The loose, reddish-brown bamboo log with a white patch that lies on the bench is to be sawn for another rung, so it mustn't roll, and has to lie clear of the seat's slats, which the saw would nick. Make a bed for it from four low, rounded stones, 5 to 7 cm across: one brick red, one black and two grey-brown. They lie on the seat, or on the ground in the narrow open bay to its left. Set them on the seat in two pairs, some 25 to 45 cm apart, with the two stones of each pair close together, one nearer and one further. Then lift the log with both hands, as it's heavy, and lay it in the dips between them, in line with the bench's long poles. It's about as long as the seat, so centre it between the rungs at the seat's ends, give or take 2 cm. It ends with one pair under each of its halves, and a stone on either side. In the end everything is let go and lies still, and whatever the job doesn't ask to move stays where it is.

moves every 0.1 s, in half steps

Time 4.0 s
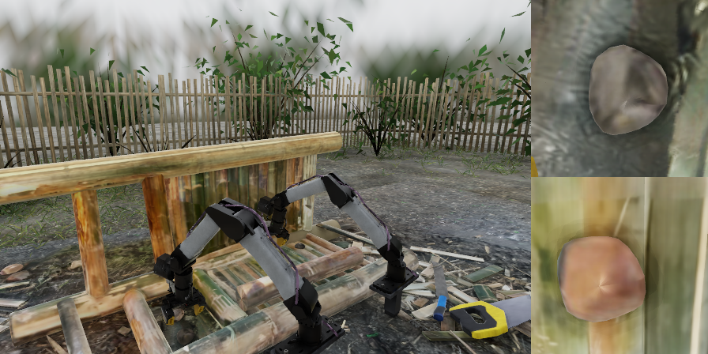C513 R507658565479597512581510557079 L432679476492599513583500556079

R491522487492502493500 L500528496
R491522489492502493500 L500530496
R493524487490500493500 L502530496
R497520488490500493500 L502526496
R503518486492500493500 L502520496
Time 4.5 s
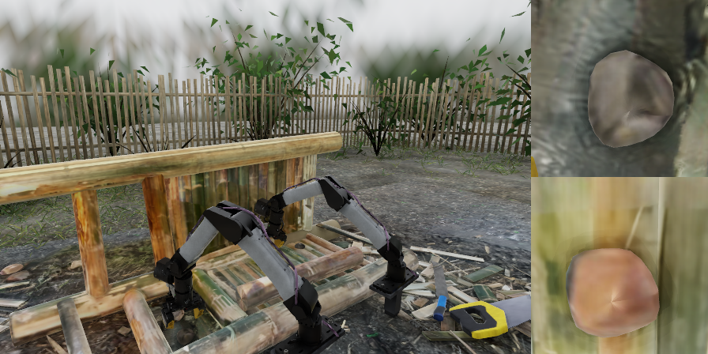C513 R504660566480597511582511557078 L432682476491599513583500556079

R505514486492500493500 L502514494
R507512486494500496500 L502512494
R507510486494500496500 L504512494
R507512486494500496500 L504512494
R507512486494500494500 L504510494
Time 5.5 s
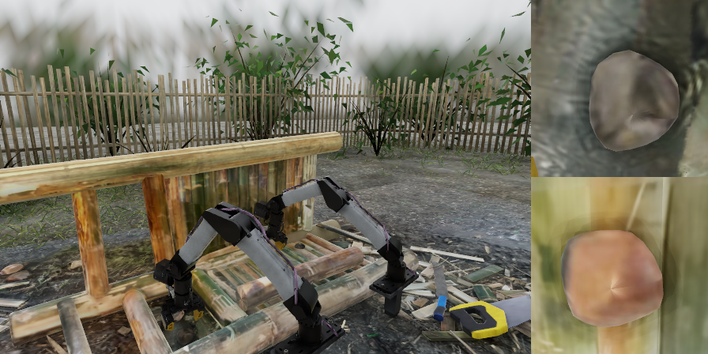C513 R505662563483598507582511556078 L432684476492599512583500556079

R498496506
R498498504
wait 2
R496518502 L500518502
R492534499 L502536504
R486554499500500500508 L504556506
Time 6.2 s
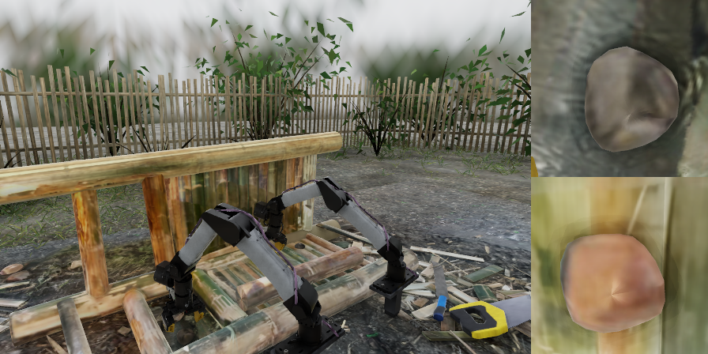C513 R505664563483598507582510556080 L432686475493599511583499556079

R484564501502500500508 L502566506
R482556501502500502505 L499558508
R480544501 L493548510
R480528503 L489534511504498506500
R482522503 L489526511504498506500
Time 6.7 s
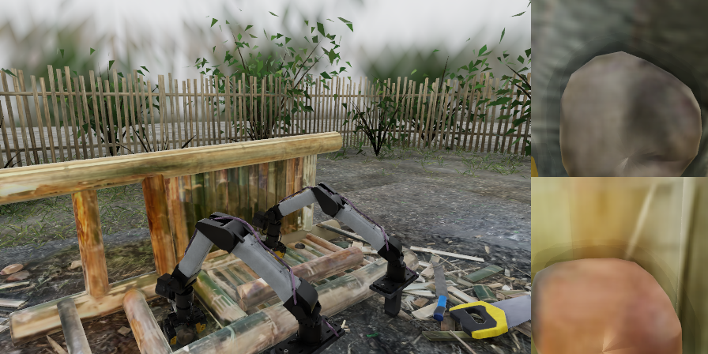C513 R504674563484599506582510556086 L433696475495599510583498556079

R484518503 L489520511504498506500
R486524503 L491518511
R486524503 L493514510
R486524503 L493512510
R486522503504498504495 L495512508502500502495
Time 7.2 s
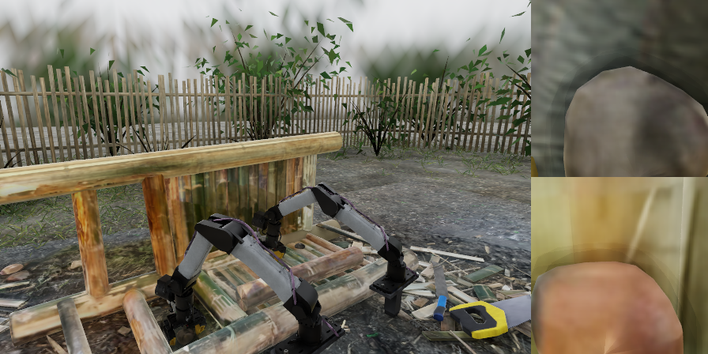C513 R503674563484599506583510555085 L432698475493599511583499556078

R486522503504498504495 L497512508502500502495
R486522503504498504492 L499512508502500502492
R484522501502498506492 L500512506500500502492
R484522501502498506492 L500512506500500502492
R484520499502498506492 L500512504500500502492
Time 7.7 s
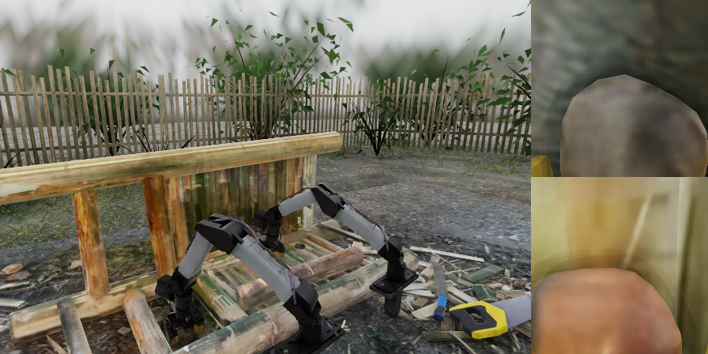C513 R503674564484599507583509555074 L432698476493599512583499556066

R486520499502498504492 L498512504500498502492
R490518497500498502492 L496512502500498502492
R494518496500498502492 L496510500500498502492
R498516496500498500492 L496512498500500502492
R500514496498498500492 L496512498500500502495
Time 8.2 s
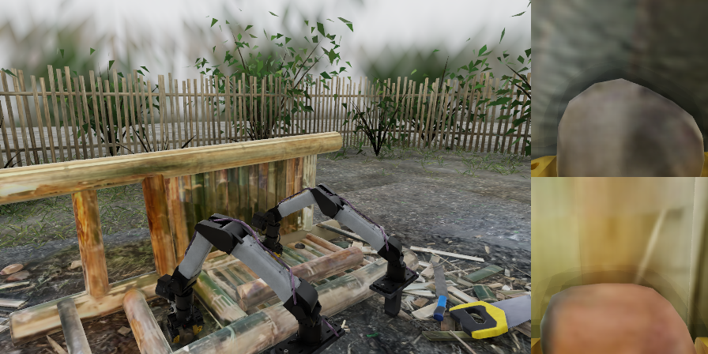C513 R502675564482598508583510555063 L432698477494599513583498556058

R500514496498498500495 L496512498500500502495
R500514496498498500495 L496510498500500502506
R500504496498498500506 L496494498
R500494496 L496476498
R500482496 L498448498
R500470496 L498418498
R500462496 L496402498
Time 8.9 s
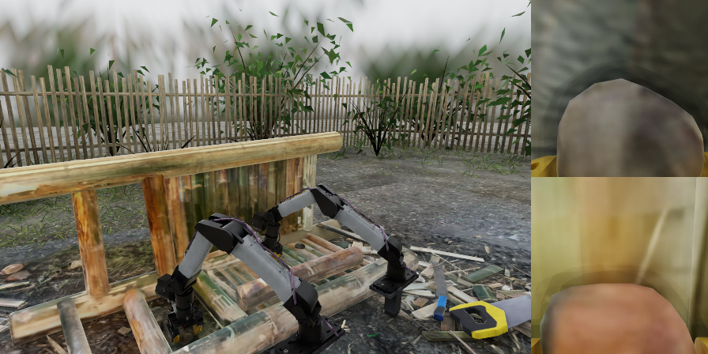C513 R501675564482598508583511555063 L433696476494599511583498556058

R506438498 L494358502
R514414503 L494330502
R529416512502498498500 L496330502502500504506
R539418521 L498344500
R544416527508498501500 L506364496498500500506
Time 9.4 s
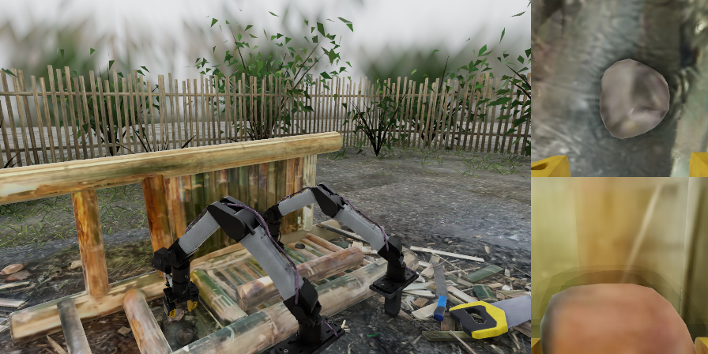C513 R504673563485599505582510556063 L429672478490599513583501556050

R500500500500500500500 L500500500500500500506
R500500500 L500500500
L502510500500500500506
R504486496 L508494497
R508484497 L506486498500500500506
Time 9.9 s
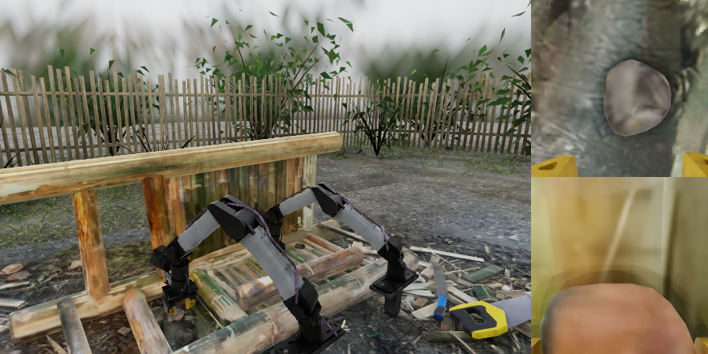C513 R505674565485599505582510556063 L429672478490599513583501556045

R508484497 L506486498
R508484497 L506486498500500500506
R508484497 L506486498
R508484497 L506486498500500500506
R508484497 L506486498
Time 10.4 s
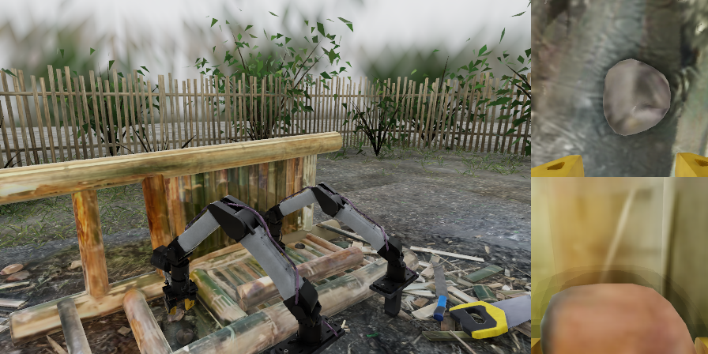C513 R505674565485599505582510556063 L429672478490599513583501556039

R508484497 L504486498500500500506
R508484497 L502484500
R508486497 L498484502502500502506
R506486496 L498488502
R504486498 L500496502500500500506
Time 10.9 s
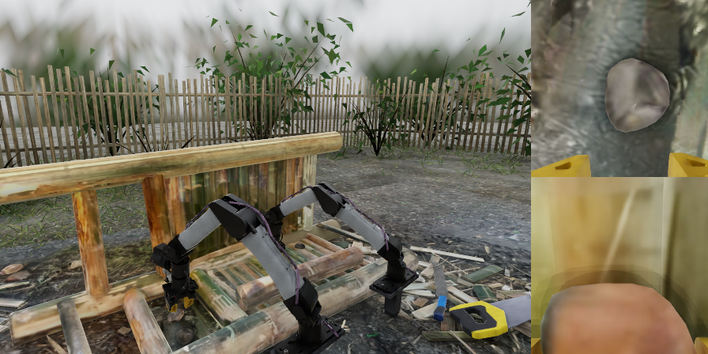C513 R505674565484599506582510556063 L429670478489599513583502556033

R504486498
R504486498
R504486498 L500502500500500500514
R504486498
R500488502 L498502500500500500494
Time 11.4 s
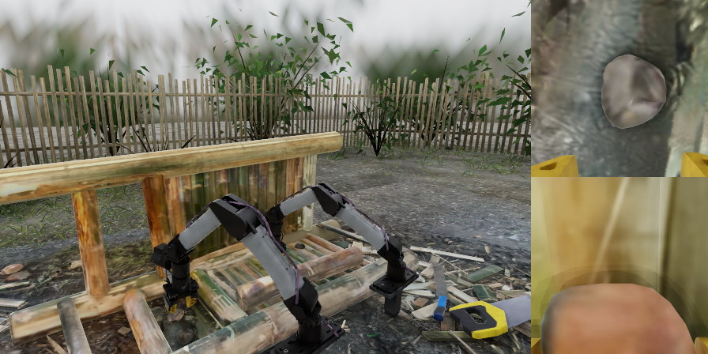C513 R506674563486599504582510556063 L429670478490599512583501556042

R496488506 L498502500500500500492
R491488507 L498502500500500500492
R489488509
R489490507
R491494507
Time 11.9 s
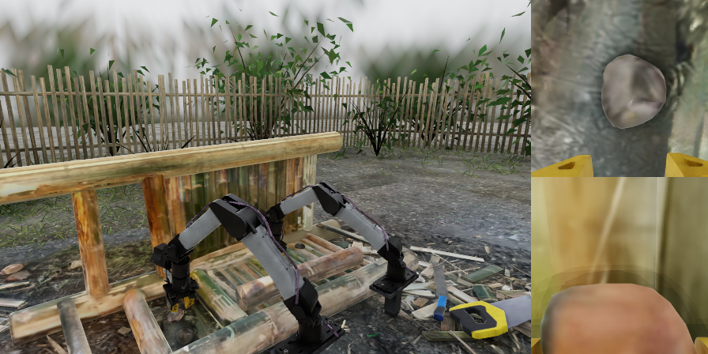C513 R507673563486599504582510556063 L429670478490599512583501556031

R492496505
R494498506
R494498504
R496476504 L502516496500500500514
R496452502 L507532492500500498514
R511430511502500498500 L513550489500500498533
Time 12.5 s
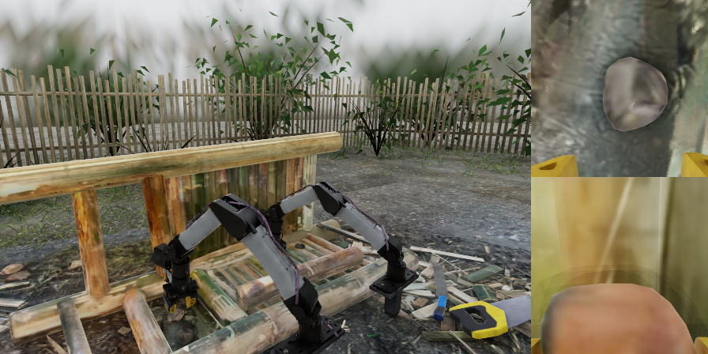C513 R506670564485599504582510556063 L429671478489599513583502556050

R529416518 L519568485498500496525
R543422521 L521572485498502494513
R568452531503500492500 L515574491498502494511
R588486538503498490500 L511572493500502496511
R604514539501498486500 L509572493500500496506
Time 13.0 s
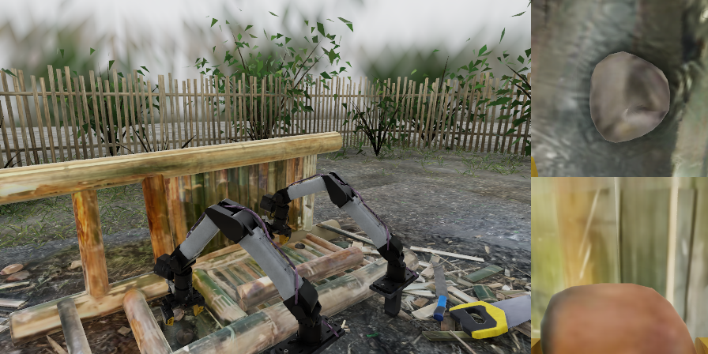C513 R514656568484598506583510555063 L431680477491599512583501556079

R578524531503496488500 L511560493
R568518537505496490500 L508558495
R566510539508494495500 L506560498
R577506543508494495500 L506566498
R566504539508496495500 L508560499
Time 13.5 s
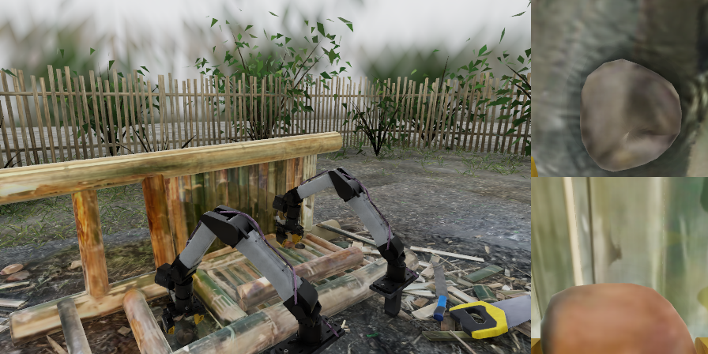C513 R528658574488599507584507554063 L432689476492599512583500556079

R567506543508496495500 L506550500
R569510541509494493500 L500540502
R581514540507494492500 L498540504
R568512535505494492500 L500536502
R562518534507494492500 L500534502
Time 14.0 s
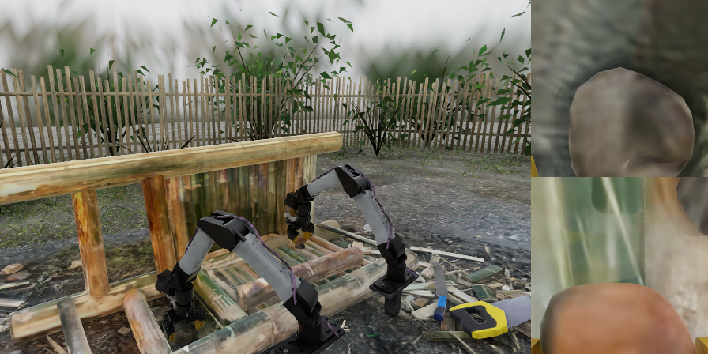C513 R541657582489599511584504554063 L432694476492599512583500556079

R550524528507494492500 L500532502
R551530522505494492500 L500532504
R543526519502494494500 L500530502
R539524519504496494500 L502528500
R531522516504496494500 L502524500
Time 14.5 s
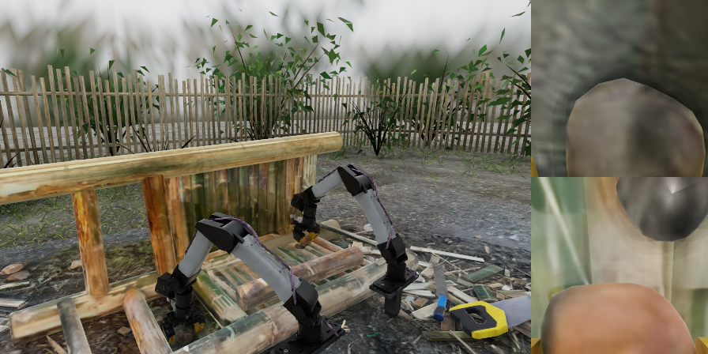C513 R548661586490599512583502555063 L431697477492599512583500556079

R527524512502496494500 L502522500
R525524510502496494500 L502524500
R525524510502496494500 L504524500
R528526506500498494500 L504524500
R528526506500498494500 L504524500
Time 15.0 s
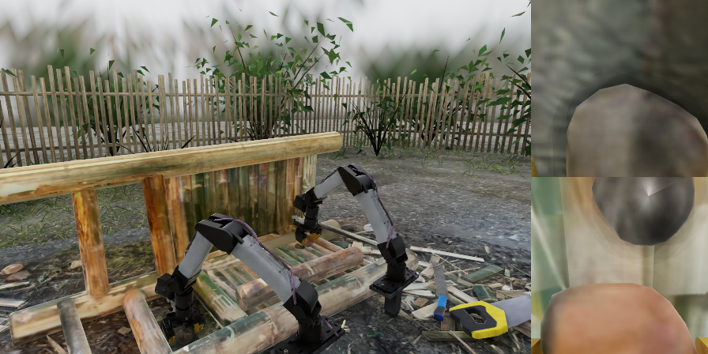C513 R551662588490599514583501556063 L431698477492599512583500556079

R526524506 L504522500
R522522504 L504522500
R516518503 L506522498
R514516501 L506522498
R514518499498498494500 L506522498
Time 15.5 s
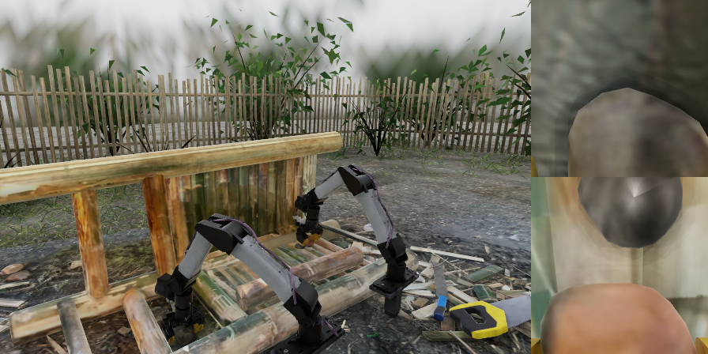C513 R552663589490598514583500556063 L431698477491599512583500556079

R514518499498498494500 L506520498
R514518499 L508520499
R514516497 L508520497
R512516497 L508520497
R508514497 L508520497
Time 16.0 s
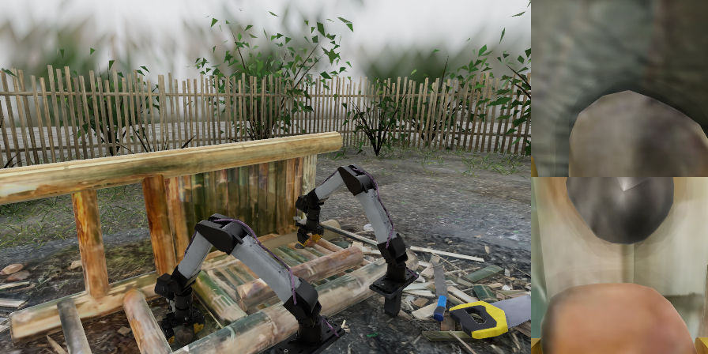C513 R553664589491599515582499557063 L430698477491599512583500556079

R502512498 L508520499
R502510496 L508520497
R500510496 L508520497
R500510496 L508520497
R500510496 L508520497
R500508496 L508520497
R500504498 L508520497
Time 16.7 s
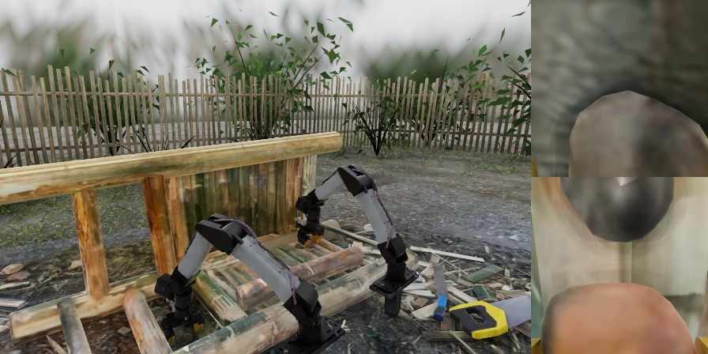C513 R554665589492599514582498557063 L430698477491599512583500556079

L508520499
L508520499
L508520497
R500514502 L508520497500500498495
R500528504 L508520497500500498495
R502536504500500502500 L508520497498500498492
R502538504 L506520494498500500492
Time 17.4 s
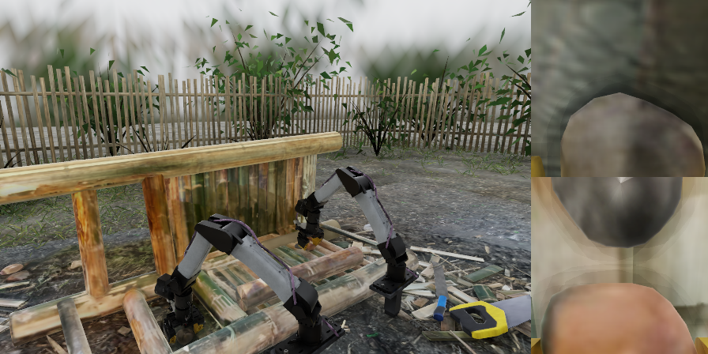C513 R554668589493599514582498557063 L431698478493599513583499556073

R502526506 L504518494498500500492
R497516510 L503518492496500500492
R495512508 L505514490496500502492
R496512506 L505514488494500502492
R498510502 L507514488494500500492
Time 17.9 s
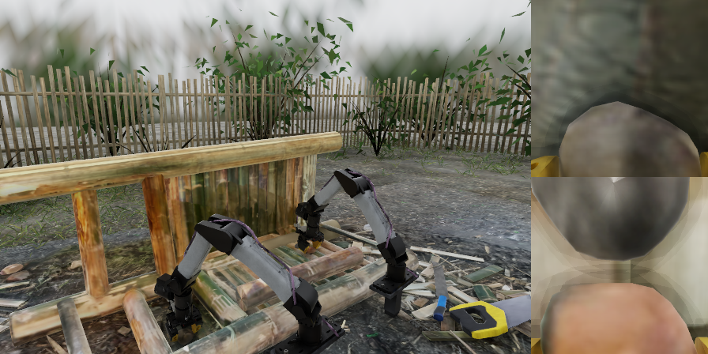C513 R554673589492599514582498557063 L431698479493599515583498556058

R500506502 L507514488494500500492
R500504502498500502518 L507514486494500500495
R500504502498500502518 L507514486494500500495
R500504500498500502511 L507514486494500500506
L507514486
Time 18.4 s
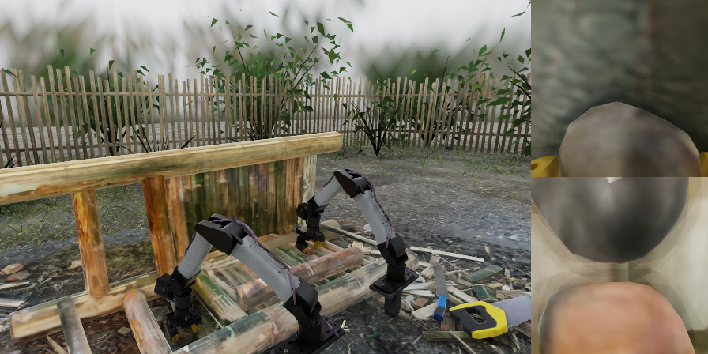C513 R554673589492599514582498557080 L431698479493599515583498556058

L507514488
L507514488
R498488500 L507498486
R498476500 L507482486494500500500
R498448498 L507452486494500500500
R498422500 L507424486494500500500
R500394496 L505376488
R503370492504500504500 L499332492
R500388494506500504500 L492350499500500506500
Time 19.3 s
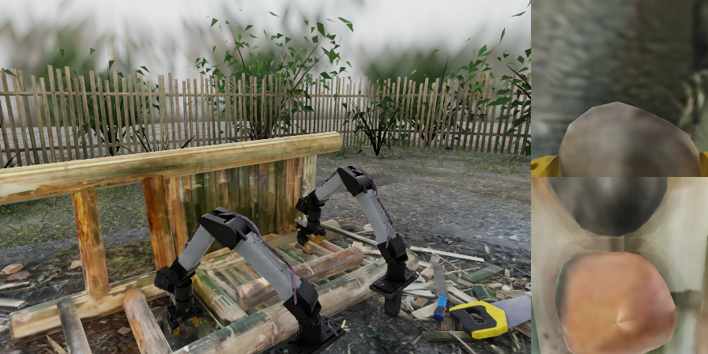C513 R555664589493599513582499557080 L432687477494599512583498556058

R503410492504500504500 L490360499500500506500
R507434486 L496378498
R509440481 L505378492
R507440486 L502386494
R503444492504500504500 L498374500502500506500
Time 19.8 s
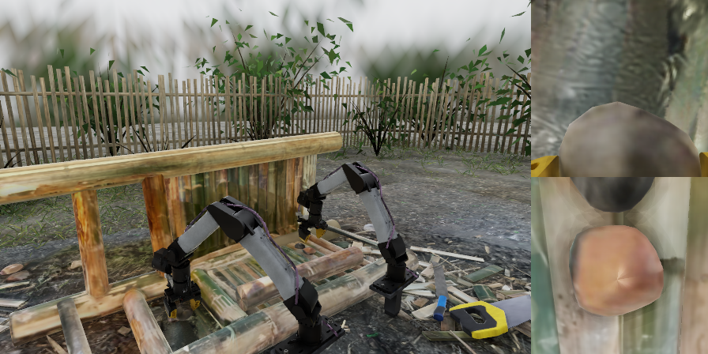C513 R556657587493599512582499557080 L432673477495599512583498556058

R500454496506500504500 L500368502502500506500
R498464496 L504358504
R498466498 L504376504502500506500
R498466498 L524396526502500506500
R498466498 L547418545
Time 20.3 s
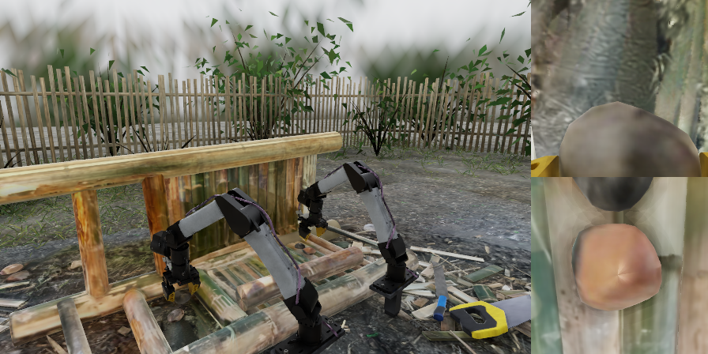C513 R556655587492599513582499557080 L431659480493599512582498557058

R498470498 L562428562
R500482496 L549436545
R500496496 L547444541
R500506494 L547452541
R500506496 L555458550500496504500
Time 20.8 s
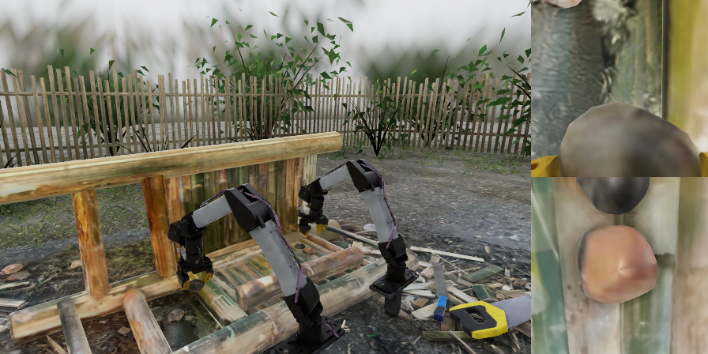C513 R556651587491598515582499557080 L441656491495599512583498556058

R500506498 L547458543
R500506498 L549456549502498506500
R500506498 L549458547504496506500
R500506498 L552458556504494506500
R500504500 L541458543504494506500
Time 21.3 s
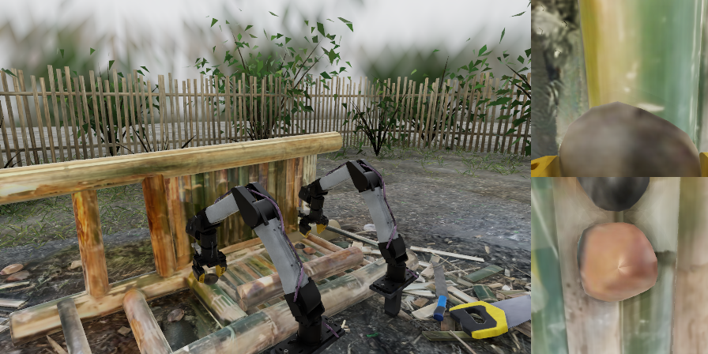C513 R556651587491599515582499557080 L452657503497599511584497555058

L543456549504496506500
L540458553504496506500
L544460561503496508500
L533460550503496508500
L536468553504496506500
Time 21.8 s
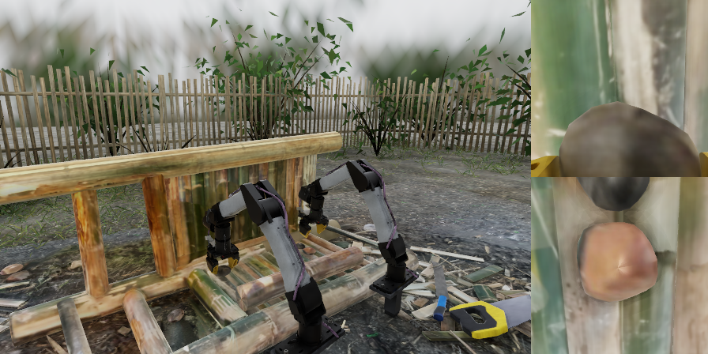C513 R556651587491599515582499557080 L461655514496599512584497554058

L538478553502494504500
L544484559500494504500
L535484547
L541492545
L539498545
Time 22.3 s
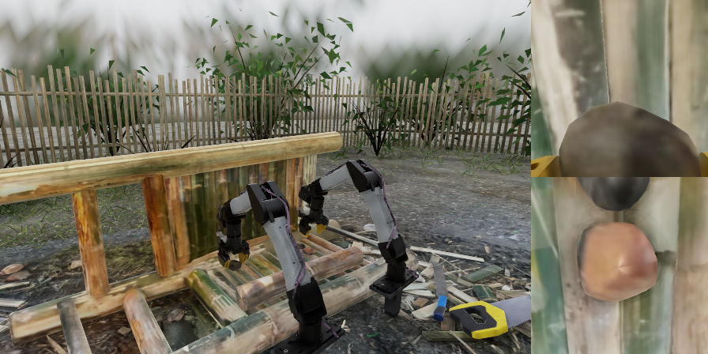C513 R556651587491599515582499557080 L471657526495599513584497555058

L529498538
L527506538
L526508536
L520506535504498504500
L510498529504498506500
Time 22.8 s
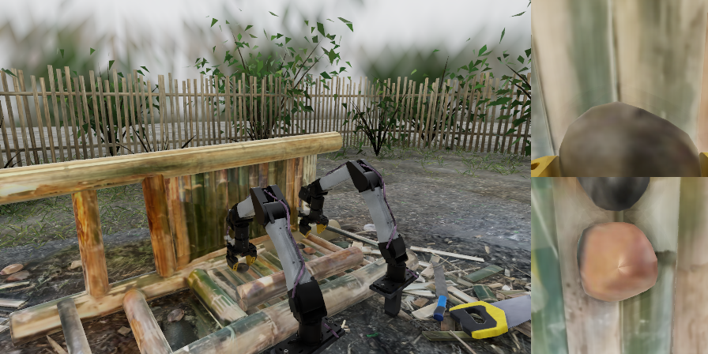C513 R556651587491599515582499557080 L477663532497599511583497555058

L506492526504498506500
L504486526506498506500
L504486526506498506500
L504488522504498506500
L503488520504498506500
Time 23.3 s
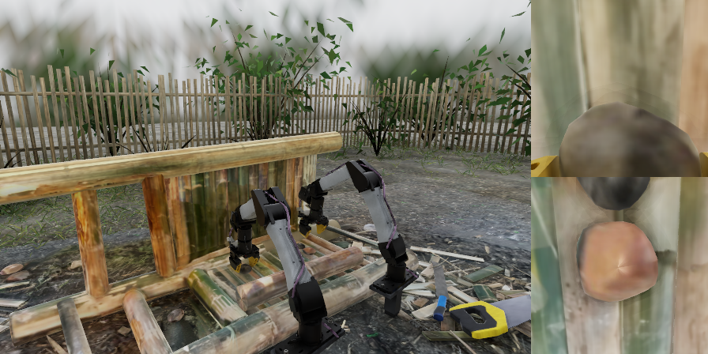C513 R556651586492599514582499557080 L480667536496599511583497556058

L503486520504500506500
L501484518504500506500
L501484520504500506500
L499482516504500506500
L497480512502500506500
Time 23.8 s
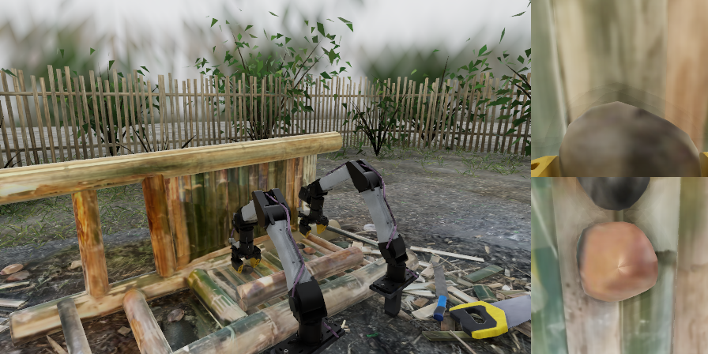C513 R556651587492599515582499557080 L481669538496599512583496556058

L495476508502500506500
L494474506502500506500
L496474504
L496474504
L496476504
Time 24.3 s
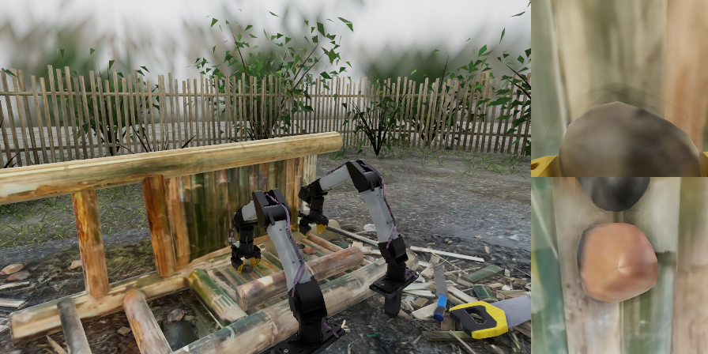C513 R556651587491599515582499557080 L481669539495599512583497556058

L498478502
L498482500
L498482500
L498482502
L500484504
